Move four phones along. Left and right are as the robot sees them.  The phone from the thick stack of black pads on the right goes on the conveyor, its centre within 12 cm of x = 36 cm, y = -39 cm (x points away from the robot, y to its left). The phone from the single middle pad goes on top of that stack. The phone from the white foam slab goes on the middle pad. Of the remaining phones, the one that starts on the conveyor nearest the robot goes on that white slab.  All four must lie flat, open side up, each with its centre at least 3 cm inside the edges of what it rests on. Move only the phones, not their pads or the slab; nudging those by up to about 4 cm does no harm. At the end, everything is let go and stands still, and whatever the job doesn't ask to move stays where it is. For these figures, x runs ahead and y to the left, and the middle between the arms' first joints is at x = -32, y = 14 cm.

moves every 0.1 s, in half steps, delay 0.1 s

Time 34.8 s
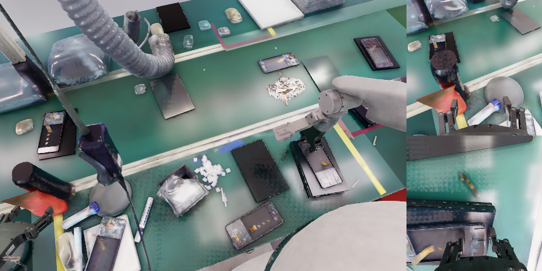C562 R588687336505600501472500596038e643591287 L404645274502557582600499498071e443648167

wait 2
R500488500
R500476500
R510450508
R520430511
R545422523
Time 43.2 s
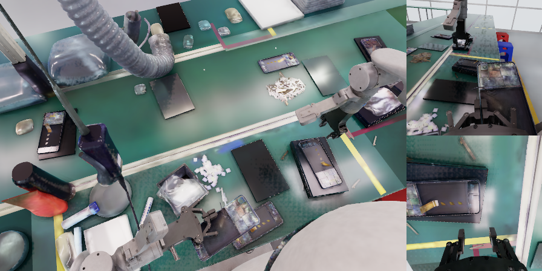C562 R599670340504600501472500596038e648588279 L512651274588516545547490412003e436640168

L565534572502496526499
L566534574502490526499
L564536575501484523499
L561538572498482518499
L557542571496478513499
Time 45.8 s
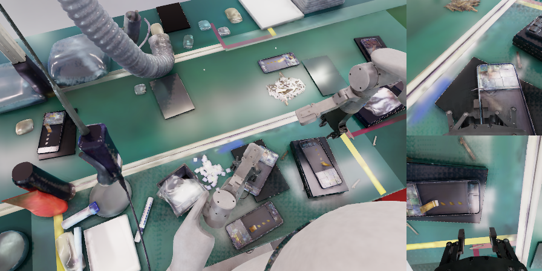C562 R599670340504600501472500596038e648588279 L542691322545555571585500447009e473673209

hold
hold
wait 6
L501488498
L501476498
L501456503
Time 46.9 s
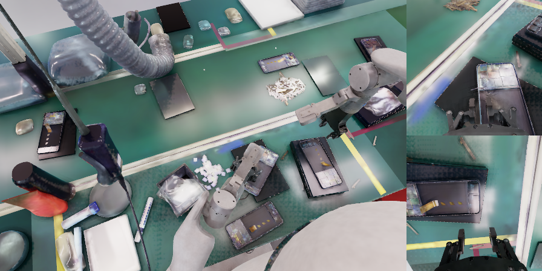C562 R599670340504600501472500596038e648588279 L542690321545555570585500447017e472673209

L499444504
L495460477503510497500
L489484448504520495500
L478506419503528499500
L479506403501534498500
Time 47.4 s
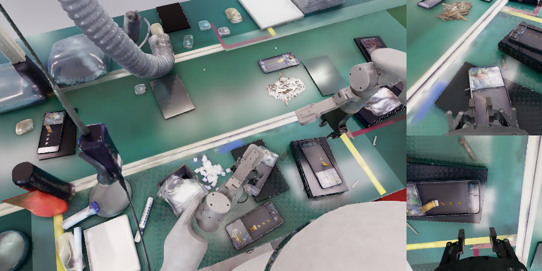C562 R599670340504600501472500596038e648588279 L541683314553553566579498438017e466671208

L480508399499534502500
L480506405498534506500
L489504410497532510500
L491504424498528512500
L498504436497524510500
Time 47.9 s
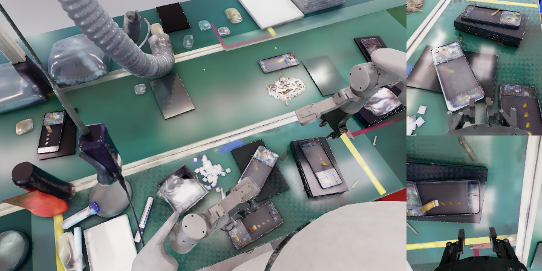C562 R599670340504600501472500596038e648588279 L538684290569556547557499418017e446663199

L498506449497520510500
L499502472500512506500
L499500491
hold
hold
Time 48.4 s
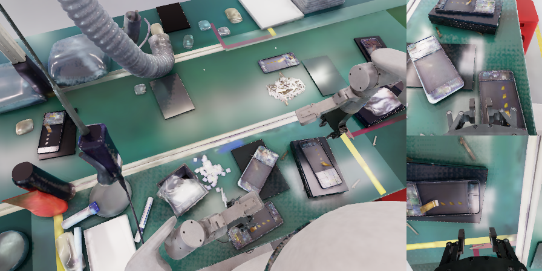C562 R599670340504600501472500596038e648588279 L538685282571560538547500412017e440658199

hold
L499518497
L497536495499502502500
L497544495
L499536497
L499528497
L499522497
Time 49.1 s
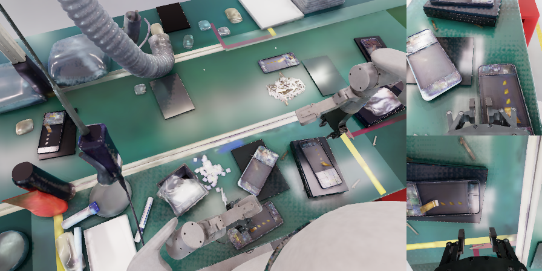C562 R599670340504600501472500596038e648588279 L538691281571560537546501411017e439658198

L498516499499500502493
L498512499500500500493
L500508500498500499485
L498506499497498501489
hold
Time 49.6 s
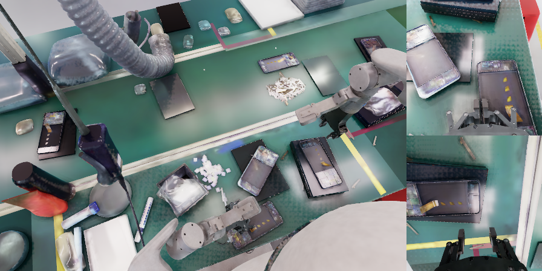C562 R599670340504600501472500596038e648588279 L538694281571561537546501411003e439658198

hold
hold
hold
L500490500
L500478500
L502454501
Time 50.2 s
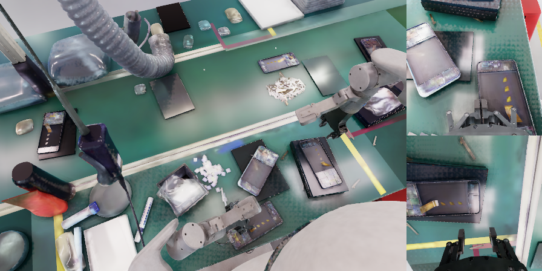C562 R599670340504600501472500596038e648588279 L538693281570562537547500412002e440658198

L501438503
L503454503
L503480503
L502494501
L502494501
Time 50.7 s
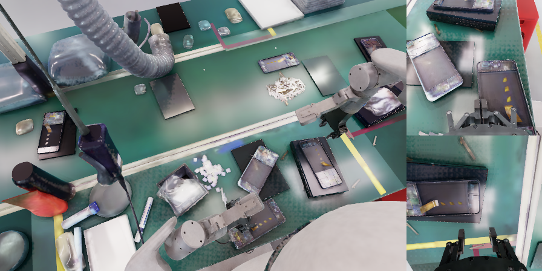C562 R599670340504600501472500596038e648588279 L538686281570561537547500412002e439658199

L502494501
L502494501
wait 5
L477468505497498491499
L456434511493498483499
L436424517494494481499
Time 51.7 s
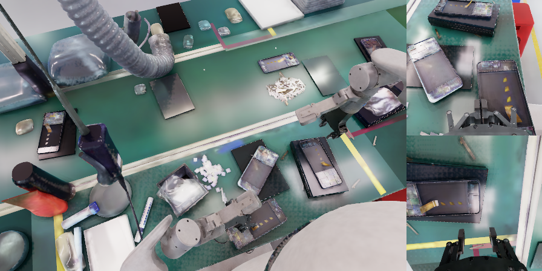C562 R599670340504600501472500596038e648588279 L536680281573558535546496411002e438657198

L432426514494494481499
L429430506496494480499
L428432502499494479499
L425436492498494480499
L424438488499494483499
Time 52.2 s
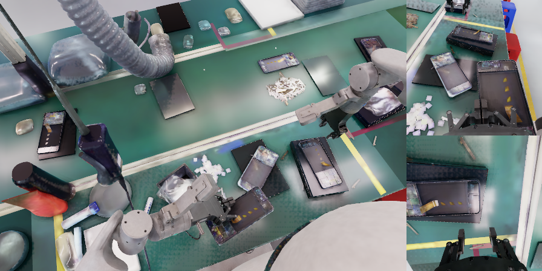C562 R599670340504600501472500596038e648588279 L520660282583544536547482413002e431648190

L423442484500494487499
L422446481501494492499
L423454477504494495499e497452438
L424460475505492497499e510466436
L423470473504488499499
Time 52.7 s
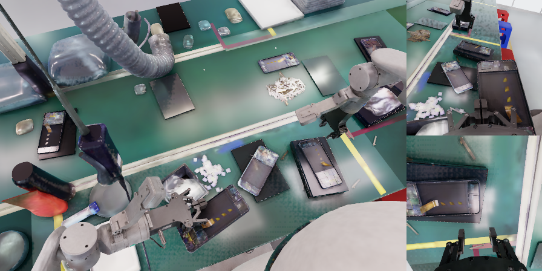C562 R599670340504600501472500596038e648588279 L502644277585534540548479415002e428636175

L421478472503486503499
L417488471503482505499
L411494469503478505499
L408496466503472505499
L406498465500468506499
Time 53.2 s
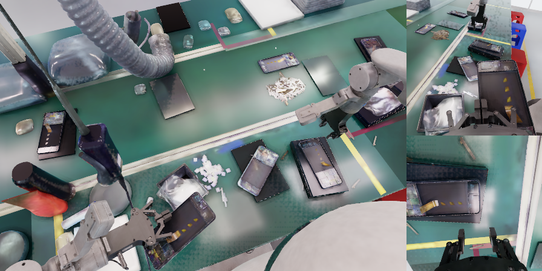C562 R599670340504600501472500596038e648588279 L481639269578534553560485421002e440636159

L407500462500464506499e573478431
L408500460499464508499e572466433
L410506454495462509499
L410504454495462509499
L405510456493462508499e559464460
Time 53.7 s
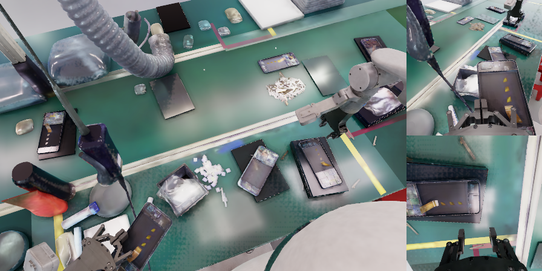C562 R599670340504600501472500596038e648588279 L459638259556539573582490443002e458633145

L398518457491464508499e541452463
L401536462489468507499
L405546469489470507499
L420558480489474507499e506472487
L432570490489476507499e501472490
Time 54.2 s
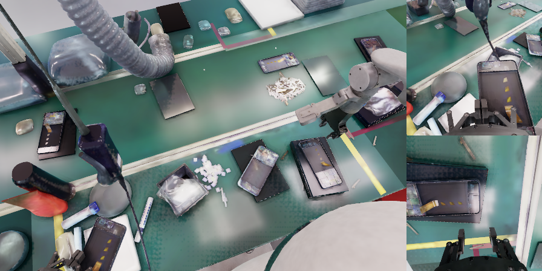C562 R599670340504600501472500596038e648588279 L435645251530548583595493470002e467628139

L457588503485480506499
L474594515487482506499
L494598523490486505499
L506598527492486506499
L515594526494488504499
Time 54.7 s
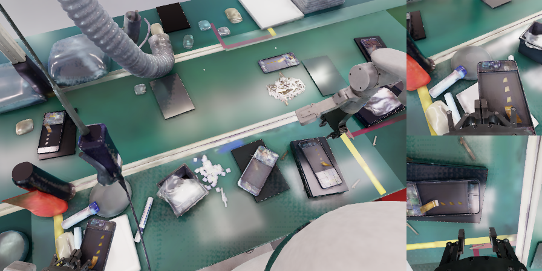C562 R599670340504600501472500596038e648588279 L425668253511558581599498488002e468627139

L518586523495492503499
L513570513
L507556504e503522509
L500540500e504518508
L500530500
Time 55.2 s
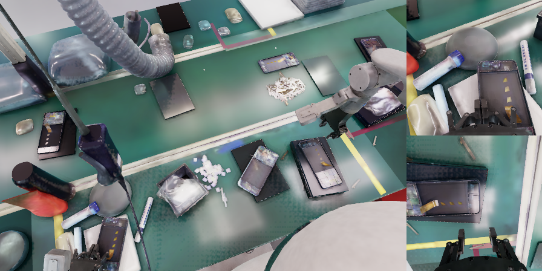C562 R599670340504600501472500596038e648588279 L428686256505560580600500493002e468631140

L500520500
L500516500
L498508499
L498504499
hold
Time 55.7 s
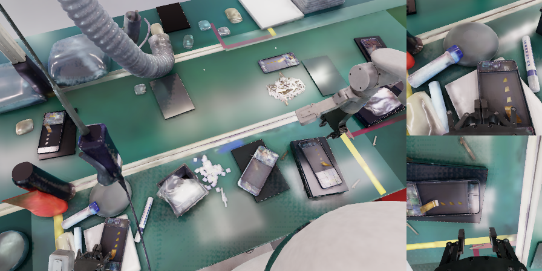C562 R599670340504600501472500596038e648588279 L428689256506560580600500493002e469633141

hold
hold
L498502499500500500516
L500502500500500500516
L500502500500500500513
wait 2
